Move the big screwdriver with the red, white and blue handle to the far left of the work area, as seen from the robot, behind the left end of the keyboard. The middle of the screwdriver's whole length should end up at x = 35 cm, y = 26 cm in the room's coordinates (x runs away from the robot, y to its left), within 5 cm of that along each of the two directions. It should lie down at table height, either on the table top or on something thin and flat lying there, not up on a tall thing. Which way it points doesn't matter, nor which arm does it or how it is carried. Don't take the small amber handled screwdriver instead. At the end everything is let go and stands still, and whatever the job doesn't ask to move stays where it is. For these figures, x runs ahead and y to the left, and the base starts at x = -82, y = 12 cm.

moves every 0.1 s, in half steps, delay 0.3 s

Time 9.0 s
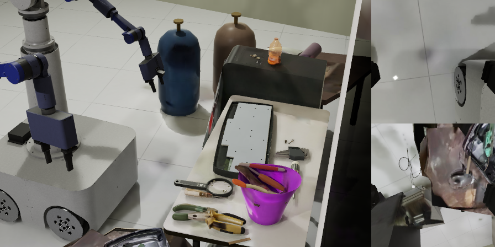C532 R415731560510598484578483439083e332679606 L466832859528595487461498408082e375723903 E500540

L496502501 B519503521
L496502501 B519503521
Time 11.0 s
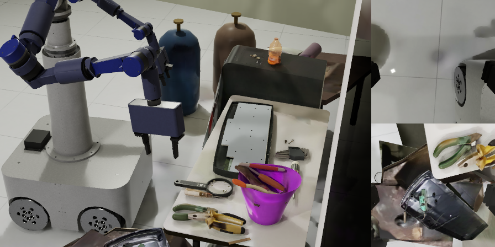C532 R485731574513598487588483456083e394679602 L476832876530595492480498402082e378723901 E500540

L494502501 B520503521
L496502501 B520503521
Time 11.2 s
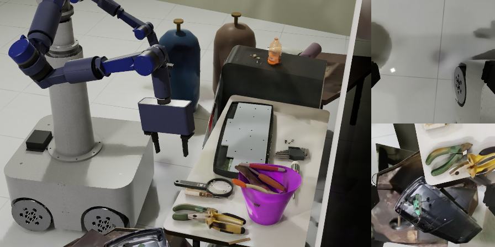C532 R492731576513598487589483458083e400679602 L476832878530595493482498402082e378723901 E500540

L496504503 B519503521
B519503521
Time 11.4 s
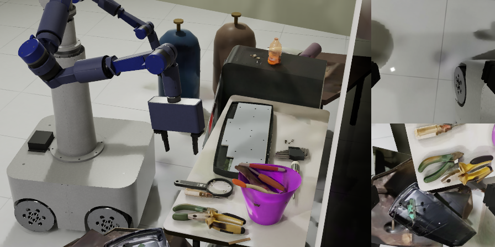C532 R499731578513598487590483460083e407679602 L477832880531595494484498401082e378723901 E500540

B519503521
B519503521
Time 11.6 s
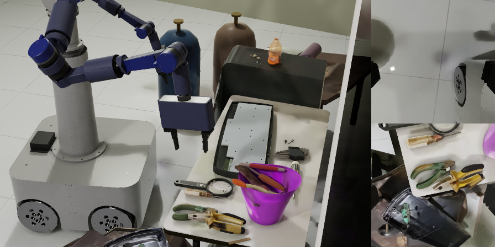C532 R506731580513598487591483462083e413679603 L478832882531595494486498401082e378723900 E500540

B519503521
B519503521
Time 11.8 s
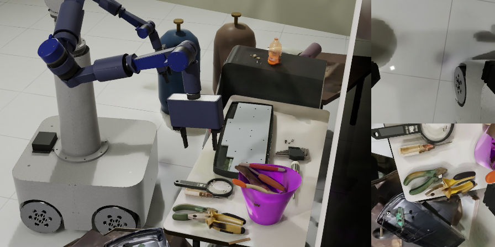C532 R512731583514598488591483463083e419679603 L478832884531595495488498401082e379723900 E500540

B519503521
B519503521
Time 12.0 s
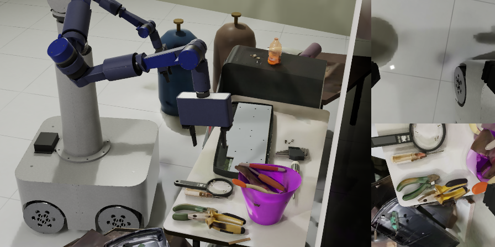C532 R519731585514598488592483465083e425679604 L479832886531595496490498400082e379723900 E500540

B519503521
B519503521
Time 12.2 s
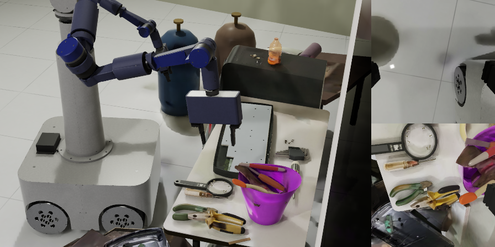C532 R526731588514598488593483467083e432679605 L479832887531595496492498400082e379723900 E500540

B519503521
B519503521
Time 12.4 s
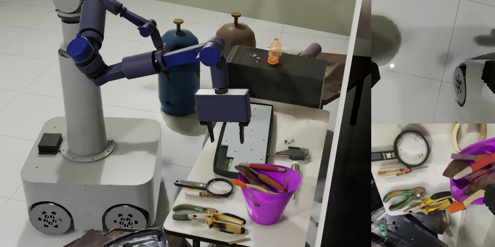C532 R532731591514598489593483469083e438679606 L480832889531595497494498400082e379723900 E500540

B520503521
B520502521
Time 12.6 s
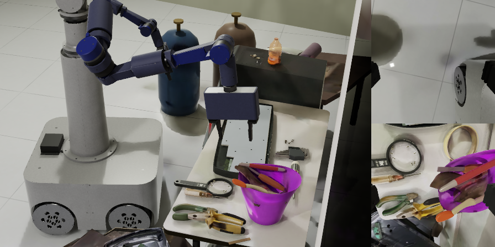C532 R538731594515598489594483471083e444679607 L480832891531595497496498400082e380723900 E500540

B520502521
B519502521
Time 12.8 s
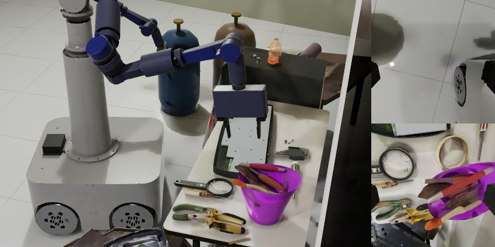C532 R545731597515598489595483473083e450679608 L481832893531595498498498400082e380723900 E500540

B519503521
B519503521
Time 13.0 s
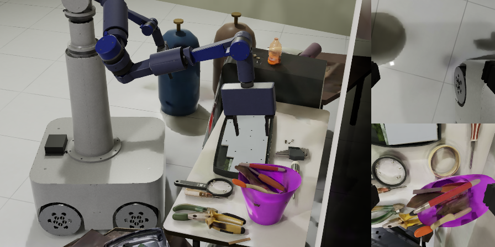C532 R551731600515598489595483475083e456679610 L481832895531595499500498400082e380723900 E500540

B519503521
B519503521
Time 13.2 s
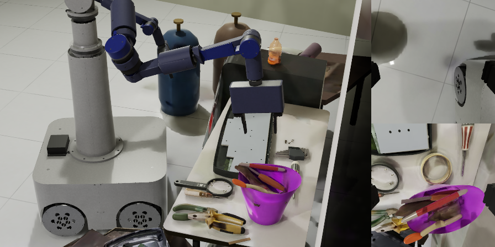C532 R557731604515598490596483477083e462679611 L482832897531595499502498400082e381723899 E500540

B519503521
B519503521
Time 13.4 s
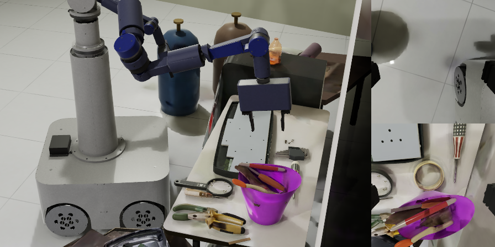C532 R564731607515598490596483478083e468679613 L482832899531595500504498400082e381723899 E500540

B519502521
B515501515
